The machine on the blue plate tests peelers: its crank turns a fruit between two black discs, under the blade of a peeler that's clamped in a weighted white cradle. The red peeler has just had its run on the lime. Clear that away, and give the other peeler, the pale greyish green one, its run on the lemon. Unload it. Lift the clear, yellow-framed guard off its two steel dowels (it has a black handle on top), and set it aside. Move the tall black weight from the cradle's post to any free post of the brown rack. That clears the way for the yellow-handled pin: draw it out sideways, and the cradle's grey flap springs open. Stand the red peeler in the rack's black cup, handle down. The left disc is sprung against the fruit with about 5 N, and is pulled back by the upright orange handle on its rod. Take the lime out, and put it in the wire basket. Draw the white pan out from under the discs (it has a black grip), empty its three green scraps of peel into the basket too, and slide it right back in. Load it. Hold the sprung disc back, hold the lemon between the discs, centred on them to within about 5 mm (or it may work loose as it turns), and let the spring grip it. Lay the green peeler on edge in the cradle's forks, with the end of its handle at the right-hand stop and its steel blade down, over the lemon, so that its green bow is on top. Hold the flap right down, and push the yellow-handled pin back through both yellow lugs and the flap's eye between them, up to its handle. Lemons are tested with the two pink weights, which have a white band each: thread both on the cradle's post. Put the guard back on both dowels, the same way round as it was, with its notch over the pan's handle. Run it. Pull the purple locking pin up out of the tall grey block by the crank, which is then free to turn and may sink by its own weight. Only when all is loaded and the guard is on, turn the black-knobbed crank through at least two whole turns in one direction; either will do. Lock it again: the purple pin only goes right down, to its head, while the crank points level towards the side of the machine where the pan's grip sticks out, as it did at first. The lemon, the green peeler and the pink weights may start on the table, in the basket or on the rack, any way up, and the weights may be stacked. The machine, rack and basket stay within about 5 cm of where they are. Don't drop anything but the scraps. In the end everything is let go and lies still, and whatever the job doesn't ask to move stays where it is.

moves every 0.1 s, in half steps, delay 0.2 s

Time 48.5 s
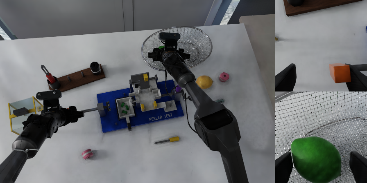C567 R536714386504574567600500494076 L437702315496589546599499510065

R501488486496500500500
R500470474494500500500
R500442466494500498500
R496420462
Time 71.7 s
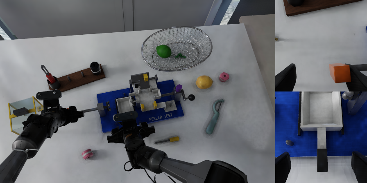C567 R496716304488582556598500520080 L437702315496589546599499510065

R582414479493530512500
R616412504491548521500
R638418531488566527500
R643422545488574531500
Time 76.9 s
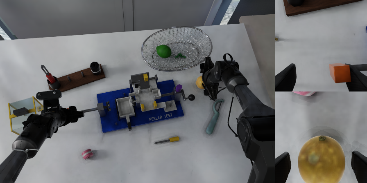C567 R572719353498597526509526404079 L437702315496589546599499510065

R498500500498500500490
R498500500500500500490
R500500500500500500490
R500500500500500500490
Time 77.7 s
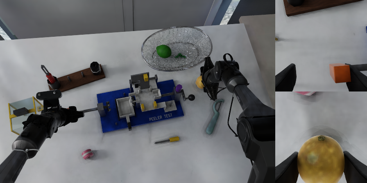C567 R572719353498597526510526404053 L437702315496589546599499510065

R500498500500500500490
R500500500500500500495
R500500500500500500495
R500472502500500500495
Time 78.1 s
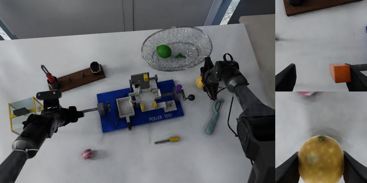C567 R572719353498597526510526404051 L437702315496589546599499510065

R500442506502500500505
R498416494500498498500
R495396484500494496500
R481382459509474487500
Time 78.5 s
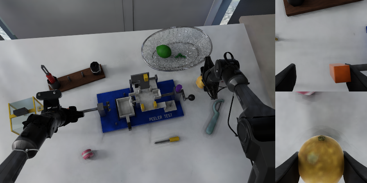C567 R572715352497597523510523403051 L437702315496589546599499510065

R470376440516452477500
R454396433516432467500
R446420436514424463500
R443444444513422461500
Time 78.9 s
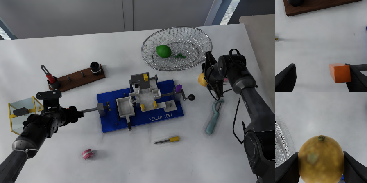C567 R567696344500596529531527409051 L437702315496589546599499510065

R443454448513422461500
R443458454515422461500
R440458460517420461500
R438460466519420461500
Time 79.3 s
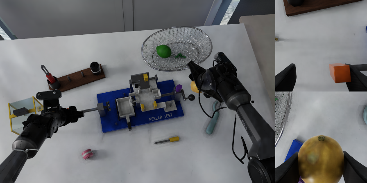C567 R556689333504594534571521433051 L437702315496589546599499510065

R436464468519420461500
R436466470519420461500
R434468470518420463500
R434470472518422463500
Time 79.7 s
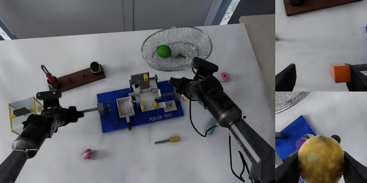C567 R546685326505591542596507471051 L437702315496589546599499510065

R432472474519422461500
R429472475521422461500
R427472477521420461500
R423472481523422461500
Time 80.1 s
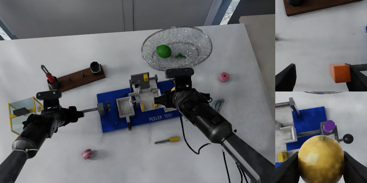C567 R535682320503587549598488514051 L437702315496589546599499510065

R421472481525422462500
R417472483527424462500
R415474484527424462500
R415482484525424460500
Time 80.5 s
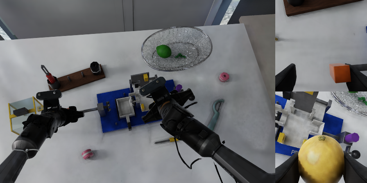C567 R522679316498582557579467552051 L437702315496589546599499510065

R413488484525424458500
R409494488525426458500
R405498488527426458500
R400516498525430456500
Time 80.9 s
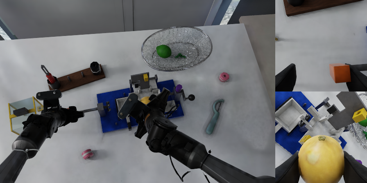C567 R510679312491578562542447573051 L437702315496589546599499510065

R395532505523432451500
R411558520513444459500
R430578532502458468500
R457582537489474481500
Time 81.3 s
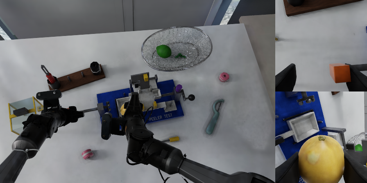C567 R495686311488576564498435576051 L437702315496589546599499510065

R477580541483488491500
R487564543484496499500
R487550545492498503500
R487530547
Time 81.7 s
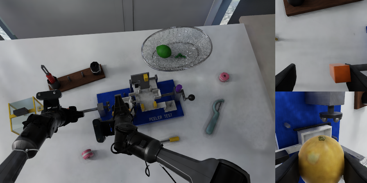C567 R491702315490583555483444581051 L437702315496589546599499510065

R485514551
R489504549502498504500
R491500546502498502500
R494496532
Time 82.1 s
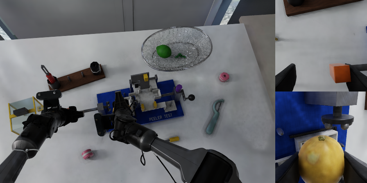C567 R489708322490584553483446582051 L437702315496589546599499510065

R497494520
R497490514
R497488512
R499490510
